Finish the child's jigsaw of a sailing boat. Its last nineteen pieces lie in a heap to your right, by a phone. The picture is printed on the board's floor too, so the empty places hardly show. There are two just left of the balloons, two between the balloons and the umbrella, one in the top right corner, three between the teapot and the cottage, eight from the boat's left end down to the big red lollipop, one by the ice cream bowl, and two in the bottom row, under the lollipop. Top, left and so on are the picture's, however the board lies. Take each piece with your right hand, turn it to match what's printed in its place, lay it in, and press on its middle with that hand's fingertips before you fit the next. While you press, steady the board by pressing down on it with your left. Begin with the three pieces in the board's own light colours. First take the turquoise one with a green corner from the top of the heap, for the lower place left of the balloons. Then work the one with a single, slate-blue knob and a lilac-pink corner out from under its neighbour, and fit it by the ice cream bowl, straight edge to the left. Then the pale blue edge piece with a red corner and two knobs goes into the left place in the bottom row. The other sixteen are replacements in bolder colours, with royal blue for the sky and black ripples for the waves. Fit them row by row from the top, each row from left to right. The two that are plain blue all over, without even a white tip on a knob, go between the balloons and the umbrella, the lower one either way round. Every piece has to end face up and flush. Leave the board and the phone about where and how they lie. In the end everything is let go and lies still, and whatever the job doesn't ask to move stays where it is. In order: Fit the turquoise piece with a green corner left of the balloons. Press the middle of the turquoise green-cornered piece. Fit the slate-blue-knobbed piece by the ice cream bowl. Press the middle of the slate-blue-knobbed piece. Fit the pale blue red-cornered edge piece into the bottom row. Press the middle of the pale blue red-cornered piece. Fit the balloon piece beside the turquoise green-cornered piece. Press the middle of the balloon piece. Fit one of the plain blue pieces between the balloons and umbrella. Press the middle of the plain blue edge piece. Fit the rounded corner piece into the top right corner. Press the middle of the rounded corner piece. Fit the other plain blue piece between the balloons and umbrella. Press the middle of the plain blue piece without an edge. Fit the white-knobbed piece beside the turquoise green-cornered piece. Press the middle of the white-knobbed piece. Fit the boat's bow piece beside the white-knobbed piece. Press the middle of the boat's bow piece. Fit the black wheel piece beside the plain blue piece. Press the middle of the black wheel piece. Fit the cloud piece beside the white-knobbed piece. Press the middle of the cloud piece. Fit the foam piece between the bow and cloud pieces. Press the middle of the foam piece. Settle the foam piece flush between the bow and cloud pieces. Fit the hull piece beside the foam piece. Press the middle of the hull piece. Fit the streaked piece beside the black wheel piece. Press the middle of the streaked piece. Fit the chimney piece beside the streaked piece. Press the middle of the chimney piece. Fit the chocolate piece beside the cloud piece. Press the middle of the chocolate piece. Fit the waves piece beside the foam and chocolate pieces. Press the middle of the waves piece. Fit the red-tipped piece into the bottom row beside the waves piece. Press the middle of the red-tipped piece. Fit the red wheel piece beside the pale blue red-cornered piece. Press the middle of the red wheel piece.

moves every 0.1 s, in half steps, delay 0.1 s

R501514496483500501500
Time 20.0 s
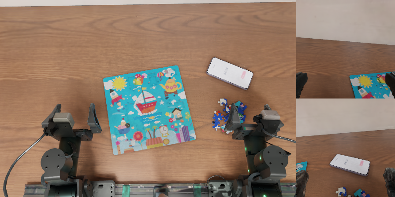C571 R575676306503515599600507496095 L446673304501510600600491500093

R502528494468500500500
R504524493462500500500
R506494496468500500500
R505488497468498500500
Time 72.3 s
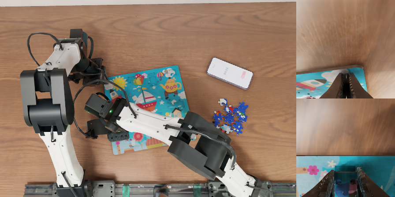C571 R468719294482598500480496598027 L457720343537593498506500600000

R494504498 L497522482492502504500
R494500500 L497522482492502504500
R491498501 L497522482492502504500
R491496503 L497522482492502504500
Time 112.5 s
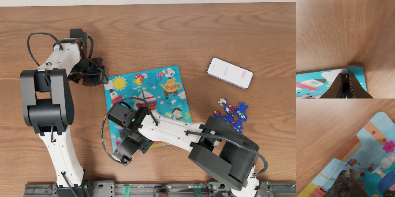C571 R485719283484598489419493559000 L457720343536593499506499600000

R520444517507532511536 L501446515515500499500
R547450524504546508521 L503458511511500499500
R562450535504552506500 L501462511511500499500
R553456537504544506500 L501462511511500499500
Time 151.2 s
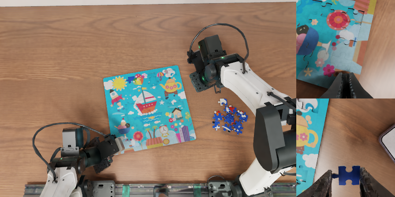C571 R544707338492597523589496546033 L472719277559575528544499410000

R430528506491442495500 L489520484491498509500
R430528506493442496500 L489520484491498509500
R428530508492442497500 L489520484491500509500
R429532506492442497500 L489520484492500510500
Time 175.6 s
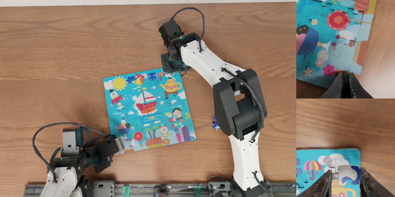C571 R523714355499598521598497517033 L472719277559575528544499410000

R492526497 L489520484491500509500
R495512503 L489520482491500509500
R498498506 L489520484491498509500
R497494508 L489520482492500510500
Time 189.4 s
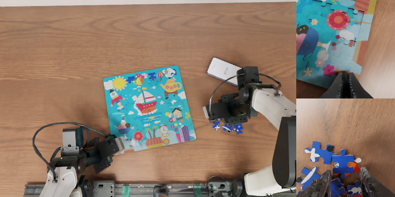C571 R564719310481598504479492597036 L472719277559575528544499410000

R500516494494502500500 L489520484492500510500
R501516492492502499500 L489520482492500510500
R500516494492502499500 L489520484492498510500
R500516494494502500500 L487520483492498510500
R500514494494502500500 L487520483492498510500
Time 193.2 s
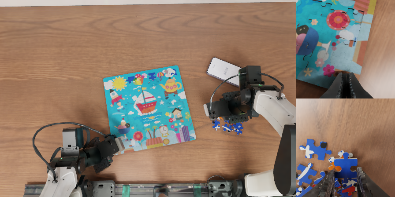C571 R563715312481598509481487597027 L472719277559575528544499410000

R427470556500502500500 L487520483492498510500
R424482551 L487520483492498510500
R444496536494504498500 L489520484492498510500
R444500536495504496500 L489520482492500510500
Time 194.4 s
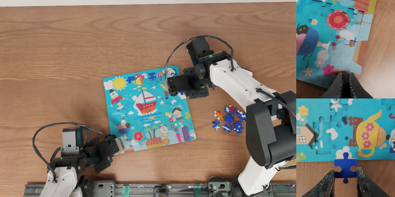C571 R530708330480598507480489597027 L472719277559575528544499410000

R434516539 L489520484492498510500
R422520544497502497500 L487520483492498510500
R436520534 L487520483492498510500
R442524534 L489520484492500510500
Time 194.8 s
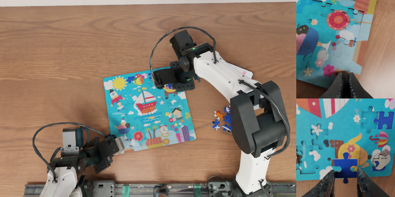C571 R519709336480598506481490598027 L472719277559575528544499410000

R446526530497502497500 L489520482492500510500
R444528530 L489520482492500510500
R450530523496500494500 L487520483492498510500
R465526518 L489520484492498510500
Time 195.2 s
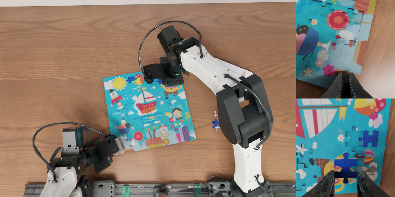C571 R511710341479598505481491598027 L472719277559575528544499410000

R472526516 L489520484492498510500
R477528513497500497500 L487520483492498510500
R477530513 L487520483492498510500
R478532510 L489520484492500510500
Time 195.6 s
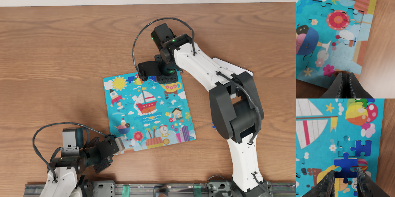C571 R507712343480598505482492598027 L472719277559575528544499410000

R479528506 L489520482492500510500
R482528503 L489520482492500510500
R487530502 L487520483492498510500
R489532501 L487520483492498510500
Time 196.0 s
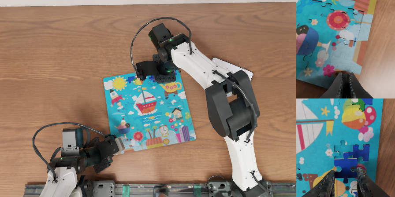C571 R506713344480598504483492598027 L472719277559575528544499410000

R490532499 L489520484492498510500
R489530501 L489520482492500510500
R489530501 L489520484492498510500
R489528501 L489520484492498510500
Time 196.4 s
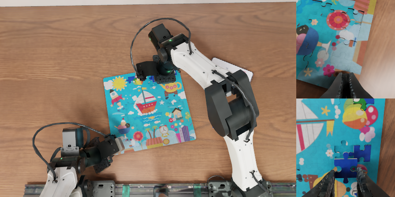C571 R506714344480598503483493598027 L472719277559575528544499410000

R489526501 L487520483491498509500
R489526501 L487520483492498510500
R489526501 L489520484492500510500
R491520501 L489520482491500509500
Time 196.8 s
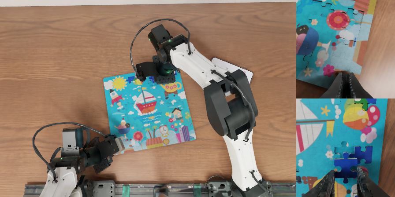C571 R506716344481598503482494598027 L472719277559575528544499410000

R494508504 L489520482491500509500
R496498507 L489520484491500509500
R498496506 L489520482492500510500
L489520482492500510500
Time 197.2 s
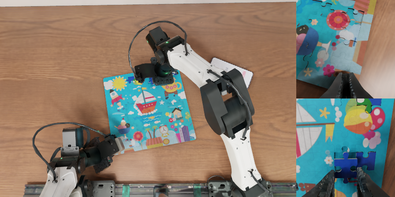C571 R505718344481598502481494598027 L472719277559575528544499410000

L489520484492498510500
L489520484492498510500
R498502499 L489520484492498510500
R496506499 L487520483492498510500
R497508497 L487520483492498510500
R499512496 L489520484492498510500
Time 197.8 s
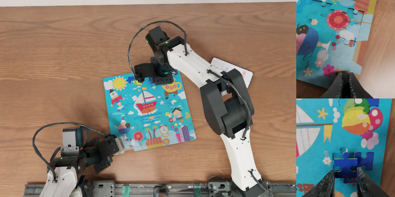C571 R504718344481598503481493598027 L472719277559575528544499410000

R500514494 L489520482492500510500
R503516492 L489520484492498510500
R505516491 L487520483492498510500
R505512491 L487520483492498510500
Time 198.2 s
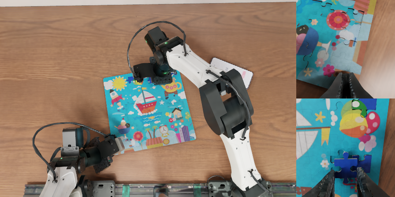C571 R503718345481598504481492598027 L472719277559575528544499410000

R505510491 L489520484492500510500
R505510491 L489520482492500510500
R505510491 L489520482492498510500
R505510491 L487520483492498510500
R505510491 L487520483492498510500
R505510491 L489520484491498509500
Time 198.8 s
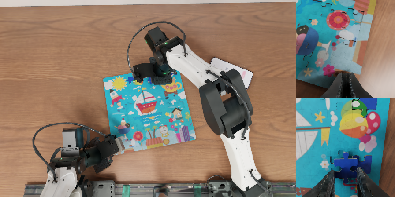C571 R503718345481598504481492598027 L472719277559575528544499410000

R505510491 L489520482491500509500
R504508493 L489520484491498509500
R504506495 L489520484491498509500
L489520484491498509500
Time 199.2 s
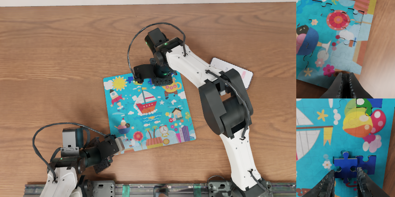C571 R504719344481598503481494598027 L472719277559575528544499410000

L489520484491498509500
L487520483491498509500
L487520483491498509500
R499498502500500500514 L489520484491500509500
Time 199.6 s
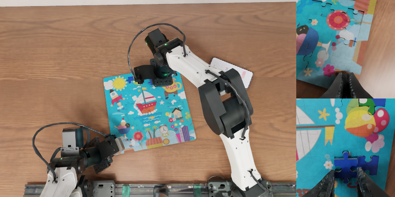C571 R504720343482598502481494598027 L472719277559575528544499410000

R500500500500500500508 L489520482491500509500
R498492499 L489520482491500509500
R498486499501500503500 L489520482492500510500
R492486499 L489520482492500510500
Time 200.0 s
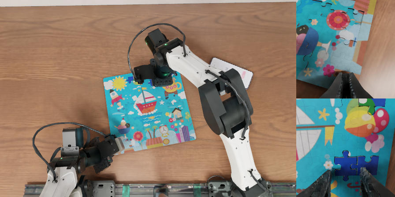C571 R504720343482598502481494598035 L472719277559575528544499410000

R486486497 L489520484492500510500
R484486497 L489520484492498510500
R484486499 L489520484492498510500
R483484501 L487520483492498510500
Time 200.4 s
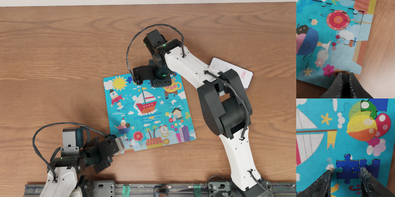C571 R503720342482598502481494598035 L472719277559575528544499410000

R489484503 L487520483492498510500
R490484505 L489520484492498510500
R494484506 L489520482492500510500
R493484508 L489520484492498510500
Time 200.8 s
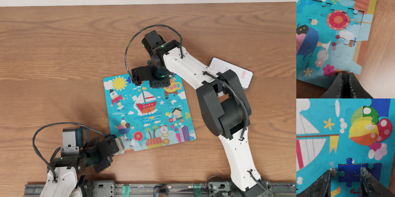C571 R502720342482598502481495598035 L472719277559575528544499410000

R493484508 L489520484492498510500
R493484508 L487520483492498510500
R493484508 L487520483492498510500
R493486508 L489520484492498510500
R494488506 L489520482492500510500
R497492503 L487520483492498510500
R497494501 L489520484492498510500
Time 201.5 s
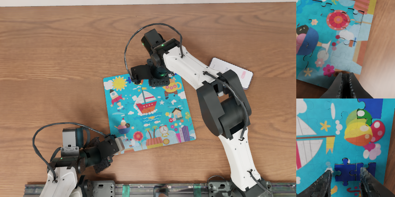C571 R501718343481598503482493598035 L472719277559575528544499410000

R498496499 L489520484492498510500
R498496499 L487520483492498510500
R498496499 L487520483492498510500
L489520484492500510500
R500496500 L489520482492500510500
L489520484492498510500
L487520483492498510500
L489520484492498510500
L489520484492498510500
L487520483492498510500
R500496500499500502465 L487520483492498510500
R500498500499500502465 L489520484492498510500
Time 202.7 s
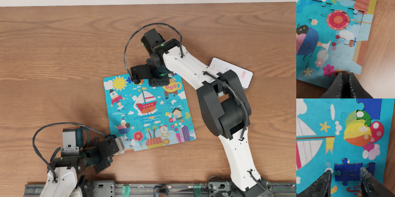C571 R501718343481598503482493598023 L472719277559575528544499410000

R500498500500500500490 L489520482492500510500
L487520483492498510500
L489520484492498510500
L489520484492498510500
R500500500 L487520483492498510500
R501502498 L487520483492498510500
R501504498 L489520484492500510500
R501508496 L489520482491500509500
R504510495499500497500 L489520482491500509500
R506514496 L489520484492498510500
R506520496497500497500 L489520484492498510500
R508524496495500496500 L487520483491498509500
R508530494494500494500 L487520483492498510500
R508534494494500494500 L489520484492500510500
R508538496494500494500 L489520482491500509500
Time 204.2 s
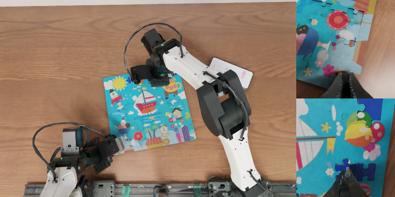C571 R501718343480598503482494598000 L472719277559575528544499410000

R508542494494500494500 L489520482491500509500
R508540494494500494500 L489520484492500510500
R508540494494500494500 L489520482492500510500
R508538494494500494500 L489520482491498509500
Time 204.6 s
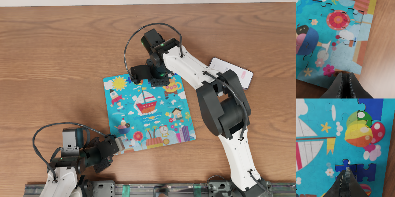C571 R501719343480598502482494598000 L472719277559575528544499410000

R508538494494500494500 L489520484491498509500
R508538494494500494500 L487520483492498510500
R508536494494500494500 L487520483492498510500
R508530496495500496500 L489520484492498510500
R508524496 L489520482492500510500
R508524494495500496500 L489520484492498510500
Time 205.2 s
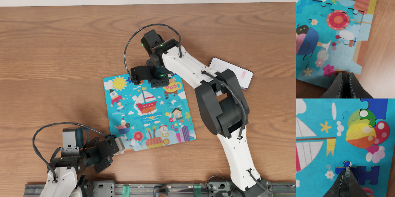C571 R501720342481598501481495598000 L472719277559575528544499410000

R508524494495500496500 L487520483492498510500
R508522494 L487520483491498509500
R508522494 L489520484492498510500
R508522494 L489520482491500509500
R508522494 L489520482491500509500
R508522494 L489520484492498510500
R508522494 L489520484491500509500
R508522494 L487520483491498509500
R503506499498500499500 L489520484491498509500
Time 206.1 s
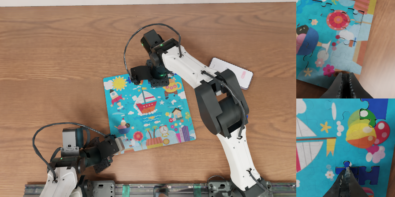C571 R501720342481598501481496598000 L472719277559575528544499410000

R497490501502500501500 L489520482492500510500
R496474505505500504500 L489520482492500510500
R494460511509500505500 L489520484492498510500
R494450513511500506500 L487520483492498510500
R491442514512500508500 L487520483492498510500
R511432504512510508535 L489520484492498510500
R532424492511520506535 L489520482492500510500
R554422476511524506520 L487520483492498510500
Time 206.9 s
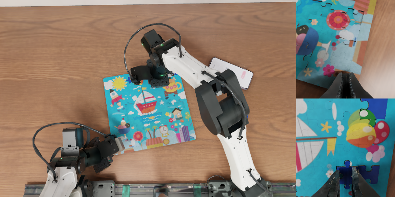C571 R502719342482598501483496598025 L472719277559575528544499410000

R568426474511526506500 L487520483492498510500
R578434473509528505500 L489520482492498510500
R583444471507528504500 L489520482492500510500
R582450468507526504500 L487520483492498510500
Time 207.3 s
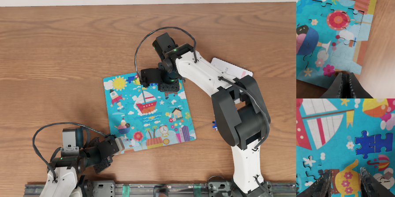C571 R512714336482598504494495600034 L472719277559575528544499410000

R580452468507524504500 L489520484492498510500
R578456467509524503500 L489520484491498509500
R581460466509524503500 L487520483491498509500
R580462463509524503500 L487520483491498509500
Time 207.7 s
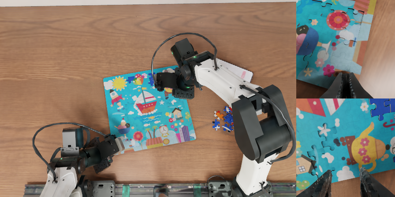C571 R525711329483598506506495600034 L472719277559575528544499410000

R582466464508524503500 L489520484491500509500
R582470464508524503500 L489520482491500509500
R579474465508524503500 L489520482491500509500
R580478463509524503500 L489520482492500510500
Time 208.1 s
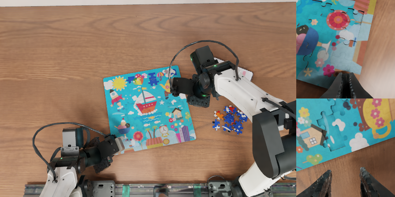C571 R538710322484599507518496598034 L472719277559575528544499410000

R578480461509522503500 L489520482492500510500
R578480461508522503500 L489520482492500510500
R578484461508520503500 L489520484492498510500
R576490460508520503500 L487520483492498510500
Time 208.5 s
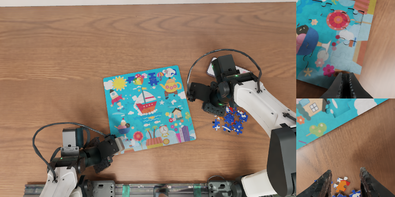C571 R551709316485599509531496595034 L472719277559575528544499410000

R575494458508518503500 L487520483492498510500
R573496459508516503500 L489520484492498510500
R573498459508516503500 L489520482492500510500
R568502459509514503500 L487520483492498510500
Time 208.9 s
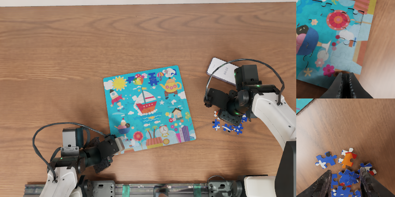C571 R564710309487599510543497590034 L472719277559575528544499410000

R559506463509512503500 L487520483492498510500
R549508468509510503500 L489520484492498510500
R539508473508508503500 L489520482492500510500
R530506478508508501500 L489520484492498510500
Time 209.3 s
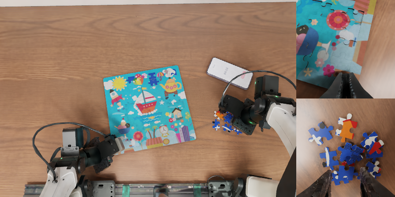C571 R575713303488599511553497585034 L472719277559575528544499410000

R518500485510504501500 L487520483492498510500
R515500488510506501500 L487520483492498510500
R512502489508510501500 L489520484492498510500
R510504489508512503500 L489520482492500510500
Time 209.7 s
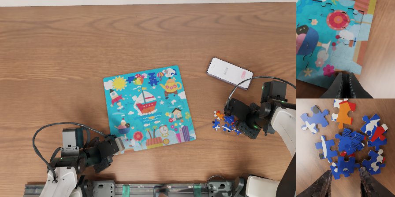C571 R579715301489599512556497583034 L472719277559575528544499410000

R510504489506514502500 L489520484492498510500
R508500490506512502500 L487520483492498510500
R503502492506508502500 L487520483492498510500
R500506494506506502500 L489520484492498510500
